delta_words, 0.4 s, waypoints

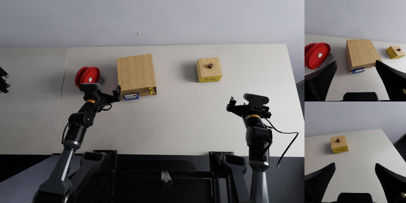R 355 777 240, 17 65 74, 98 -1 -22, 99. L -236 764 309, 21 54 81, 97 -22 -11, 98. Camera 1031, -5 95 30, 100 5 0

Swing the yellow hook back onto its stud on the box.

R right 0 tipaway 0 open 1 L left 67 down 6 near 35 tipnear 4 ccw 8 tipleft 8 open 1
